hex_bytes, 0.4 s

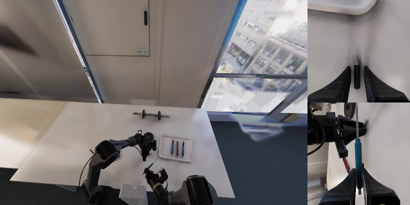R -36 871 235, -47 48 74, 35 87 -34, 9. L -40 937 374, 18 98 -3, -3 -2 -100, 21. Camera 952, 1 71 71, 100 -1 0

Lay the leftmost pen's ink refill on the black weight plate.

800800800800800800FFF82A8067187F880D7D7C87
